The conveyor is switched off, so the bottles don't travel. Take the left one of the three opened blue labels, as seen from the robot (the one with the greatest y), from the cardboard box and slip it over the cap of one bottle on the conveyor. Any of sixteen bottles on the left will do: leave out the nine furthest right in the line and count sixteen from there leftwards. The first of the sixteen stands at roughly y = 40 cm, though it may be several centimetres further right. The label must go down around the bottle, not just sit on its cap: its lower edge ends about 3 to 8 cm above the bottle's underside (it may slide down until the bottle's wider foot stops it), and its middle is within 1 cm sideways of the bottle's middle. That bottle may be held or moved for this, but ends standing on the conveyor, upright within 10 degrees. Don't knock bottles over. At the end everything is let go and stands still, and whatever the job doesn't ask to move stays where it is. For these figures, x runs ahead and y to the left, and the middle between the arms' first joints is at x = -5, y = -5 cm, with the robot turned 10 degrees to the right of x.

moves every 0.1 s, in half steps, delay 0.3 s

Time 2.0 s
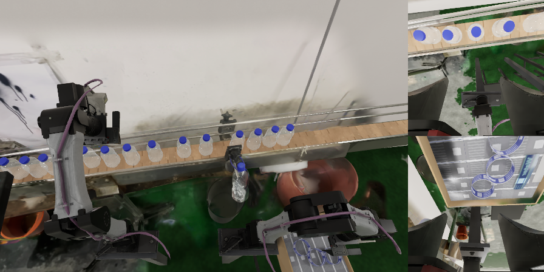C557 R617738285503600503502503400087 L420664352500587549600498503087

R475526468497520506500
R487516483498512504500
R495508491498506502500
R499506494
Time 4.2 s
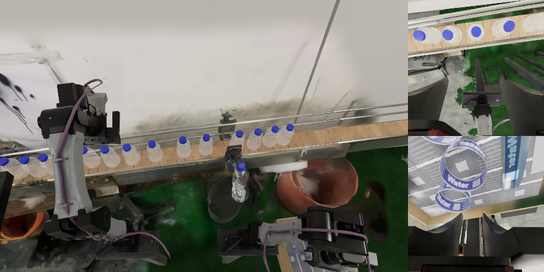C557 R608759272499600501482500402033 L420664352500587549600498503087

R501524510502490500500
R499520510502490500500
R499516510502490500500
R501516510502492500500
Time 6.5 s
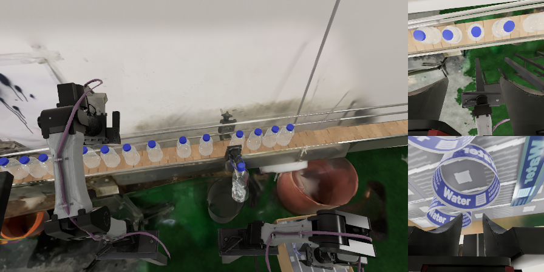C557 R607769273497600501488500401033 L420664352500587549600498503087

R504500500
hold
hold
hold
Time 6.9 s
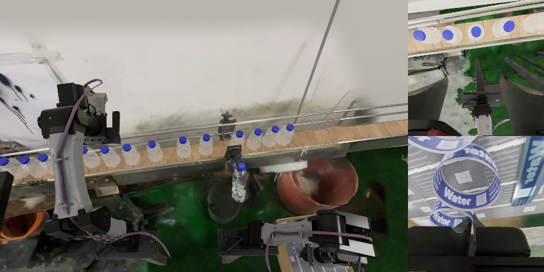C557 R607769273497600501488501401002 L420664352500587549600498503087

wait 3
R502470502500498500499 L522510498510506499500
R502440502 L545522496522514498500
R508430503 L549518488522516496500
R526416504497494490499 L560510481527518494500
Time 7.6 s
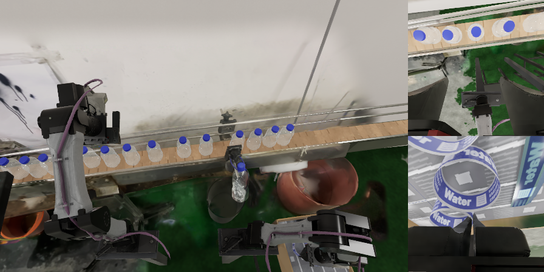C557 R607769273497600501488501401002 L420665353500587550600498503087

R527410512497492490499 L566514486531520493500
R519424512497492492499 L560518485523516492500
R522426518497488490499 L562518485523516490500
R520422528499484490499 L565520492527518490500
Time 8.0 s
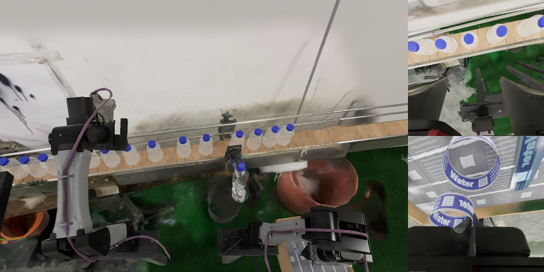C557 R606759275494600502489501401002 L427669352504579561600499495087

R518430526499484490499 L559520487521518490500
R521428532497484488499 L560520483521518490500
R516426542499482490499 L563520490527518490500
R515434539499484490499 L557520487523516492500
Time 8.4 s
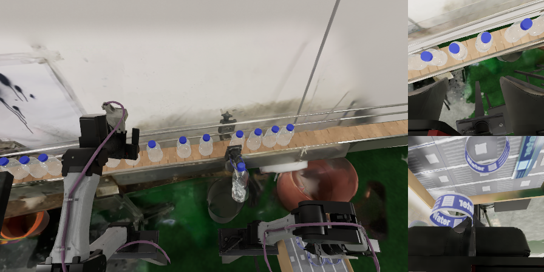C557 R607748279494600501496501400002 L436673351512569572599499484087

R518434544499484488499 L554522485521514494500
R512432549499484490499 L555524489525514494500
R510438547499486490499 L545524490520512496500
R510436549501484488499 L543524488522512496500
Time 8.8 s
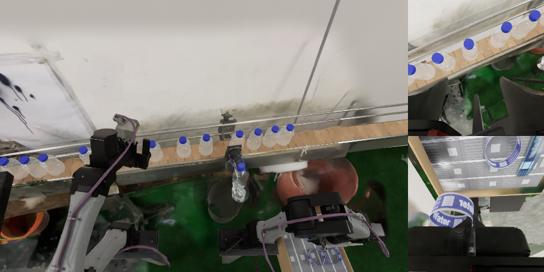C557 R608739286496600501507501400002 L446677350524556579596498473087

R503434554501482488499 L549522492526512496500
R502440548501482490499 L543524490520510496500
R501438552501482488499 L541528490520510498500
R497438556501480490499 L545524494526510496500
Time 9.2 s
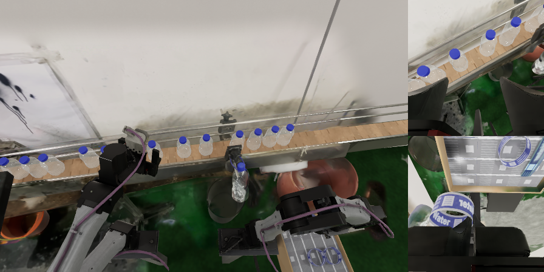C557 R608731294497600500517501401002 L456680348534542584593501462087

R496444550503482490499 L539522491522510498500
R496442550503482488499 L537526491520510500500
R492444547503484490499 L537522493524510498500
R492446549503484490499 L537522493524510500500
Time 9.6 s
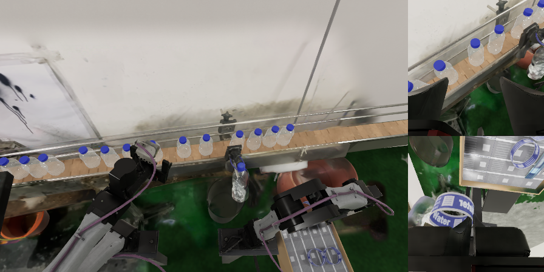C557 R607724304499600501529501404002 L465684347544528585588504453087

R497458532503490490499 L520518496514504503500
R498462524503492490499 L514514497512502503500
R496464522501492492499 L516508499514504501500
R494462524503492492499 L518514498512504503500
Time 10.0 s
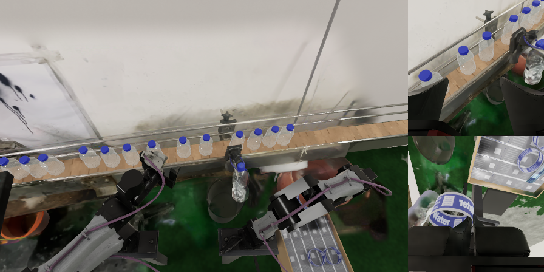C557 R606718312501600501539501408002 L472688345551516585585508448087

R496464520503492492499 L516516497510504505500
R497468516503494492499 L514514499508504505500
R499468514501494492499 L510512499508502505500
R497470514501496492499 L512512499506502503500
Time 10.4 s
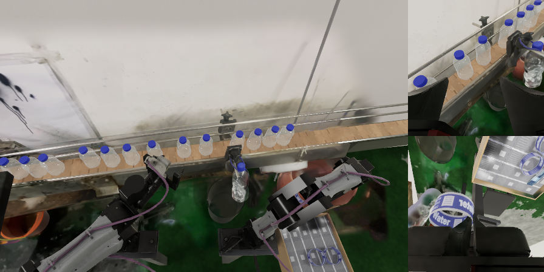C557 R605715316501600502544501410002 L476689345554509584583511446087

R499470512503496492499 L512512497506504503500
R497472510503496494499 L510512499506502503500
R499474506503498494499 L506508499
R500478504501498494499 L504506498
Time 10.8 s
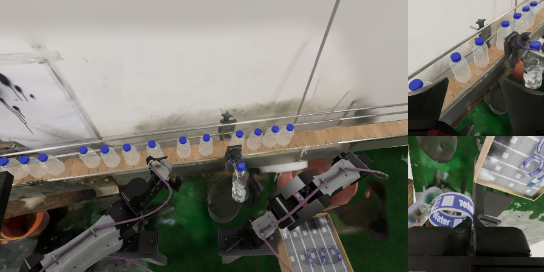C557 R604713319502600502547501412002 L478690344555506583582513444087

R500482500
R500482498
R500482498
R500482498
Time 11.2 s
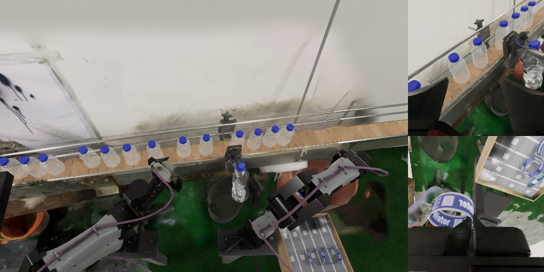C557 R604712320503600503548501412002 L479691344556505583581514444087

R502486498
R502488498
R502494498
hold
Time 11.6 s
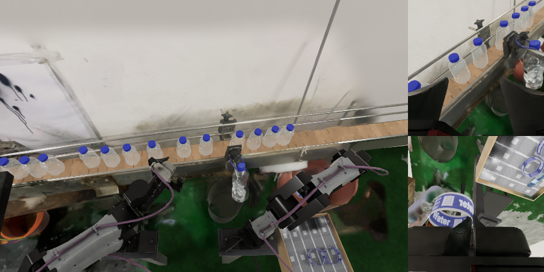C557 R604711320503600503548501412002 L479692344556505583581515444087

hold
hold
hold
hold
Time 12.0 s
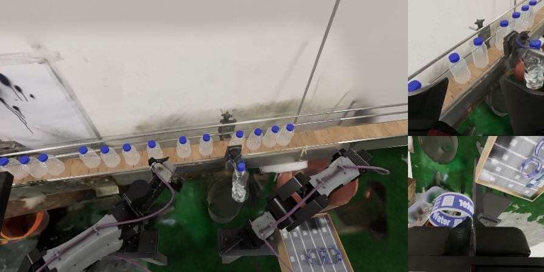C557 R604710320505600503548501413002 L479692344556505583582515444087

R498500504
R495498514500494500499
R489494529502488500499
R482492549502480498499
R474490564502474500499
R463490577500468500499
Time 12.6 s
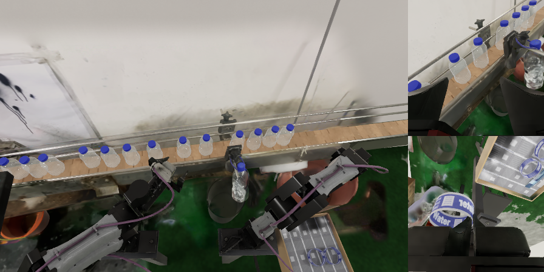C557 R603709321505600503550500413002 L479692344556505583582515444087

R454492588500464500499
R439498597498460502499
R423500600496456504499
R409498600496452504499
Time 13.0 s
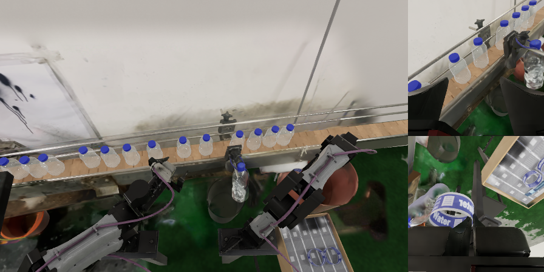C557 R598705333507600507564500423002 L479692344556505583582515444087

R395498599498450502499
R379498596498448502499
R364498586496446502499
R351498575496446502499
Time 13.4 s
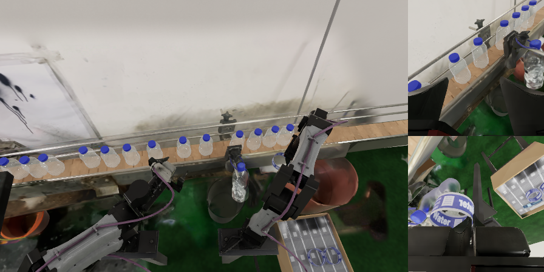C557 R583702350506599510584500445002 L479692344556505583582515444087

R342500560496446502499
R335500546498446500499
R333502529498446500499
R334504513496448500499
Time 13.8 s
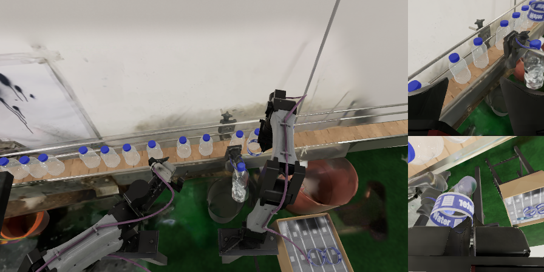C557 R558698364503599513597500477002 L479692344556505583582515444087

R340506498494450499499
R347508486494454499499
R356510475496458498499
R370510468496462498499
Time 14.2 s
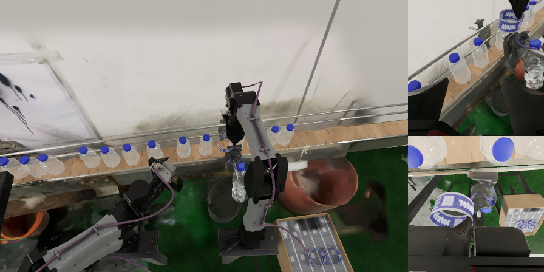C557 R528695368498599515599501511002 L479692344556505583582515444087

R387512464496466498499
R405516467496470498499
R424518471494476497499
R444520477494484495499
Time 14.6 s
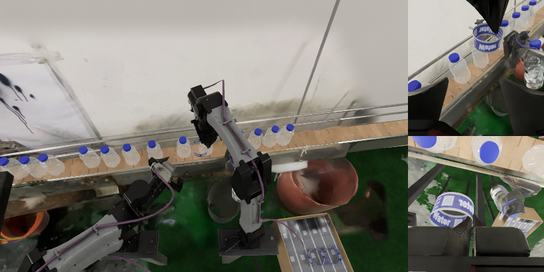C557 R503692363493599515593501538002 L479692344556505583582515444087

R465522487494490495499
R482522496494496495499
R494522503494500495499
R497524506494502495499
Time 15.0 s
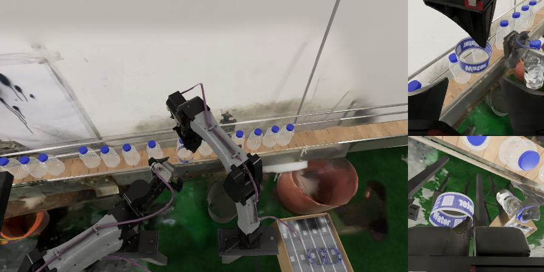C557 R490691357490598515586501551002 L479692344556505583582515444087

R497524506494500495499
R497524506494500495499
R497524506494500495499
R499522506494500495499
R500514504
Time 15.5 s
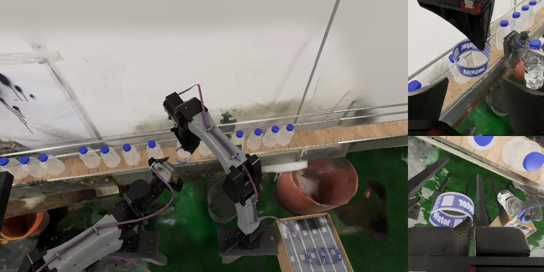C557 R489691356490598515585501552002 L479692344556505583582515444087

R500504502
hold
hold
hold
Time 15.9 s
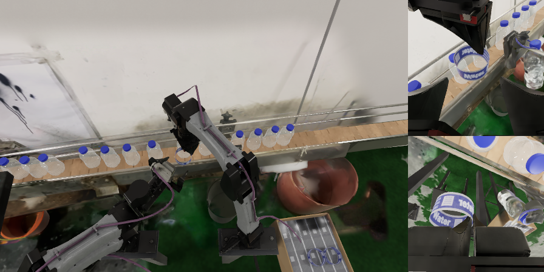C557 R489694357492599512586501552002 L479692344556505583582515444087

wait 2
L506506521496500502500
L513512535494500501500
L516514542492500503500
L513494529
L516472527501502494500
L519458530505502490500
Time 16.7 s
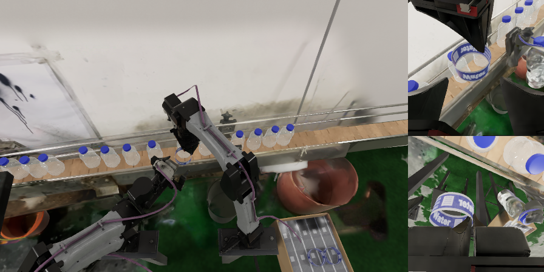C557 R489694357492599512586501552002 L480696347555509583582516444087

L519454532507502489500
L518460528505502490500
L516466526503502492500
L518460526505502490500
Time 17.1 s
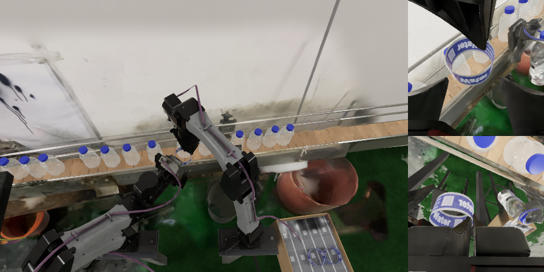C557 R489694357492599512586501552002 L482699351555513583581516444087

L518458526507500491500
L516460524505500492500
L510462519505500492500
L509458517507500491500
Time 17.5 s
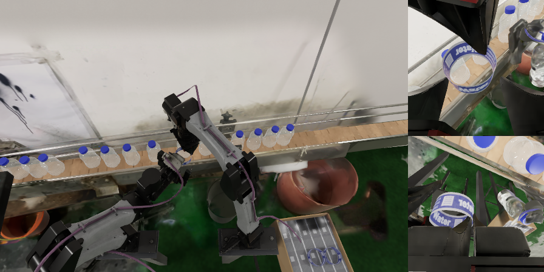C557 R489694357492599512586501552002 L483700353555515582581515443087

L507460515507500491500
L507462515505500492500
L505464512505500492500
L505464512505500492500
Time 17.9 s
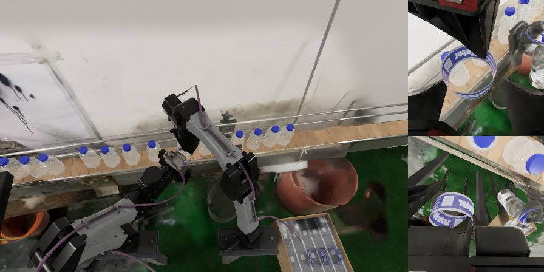C557 R489694357492599512586501552002 L484700354555514582581515443087

L505472509505500494500
L504482504
L502490502
L500494502
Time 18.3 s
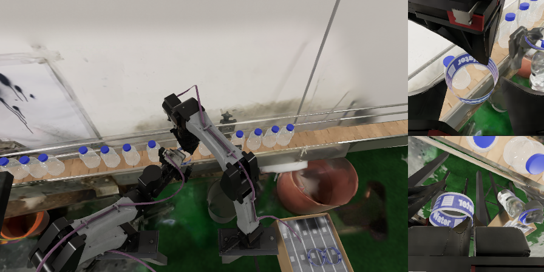C557 R489694357492599512586501552002 L485697356555512582581514443087

hold
hold
hold
hold
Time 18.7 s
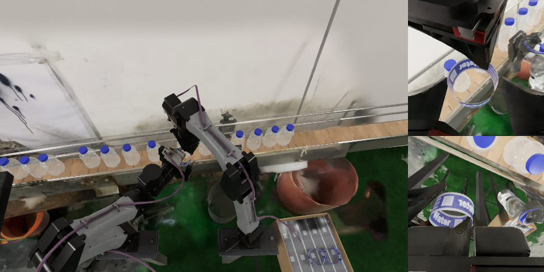C557 R489694357492599512586501552002 L485696356556511582581514443087

L500500500500500500468
L500500500500500500468
L500500500500500500482
L500500500500500500492
L500500500500500500492
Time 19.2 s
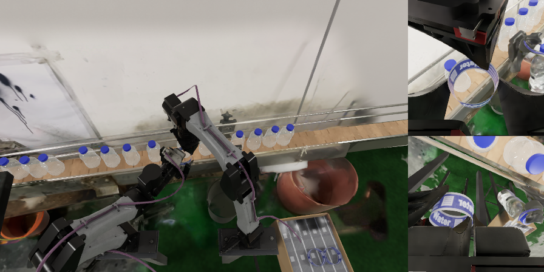C557 R489694357492599512586501552002 L485696356556511582581514443069

L500500500500500500492
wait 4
R500500500500500500527
R500500500500500500526
R502500500500500500518
hold
hold
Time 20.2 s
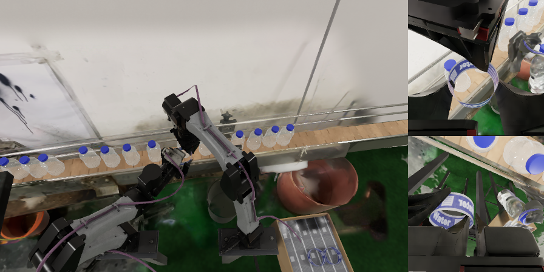C557 R489694357492599512586501552018 L485696356556511582581514443064

hold
R503470494504500502500
R505438490508500505500
R516410497521502514500
R528400504532504519500
R526424500527504516500
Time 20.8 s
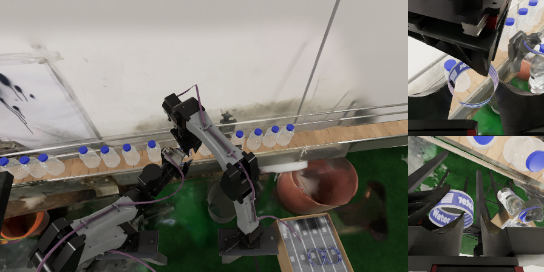C557 R490692356493599512586500552027 L485696356556511582581514443064

R522444502519504512500
R516472501510502505500
R510490503
R508490503
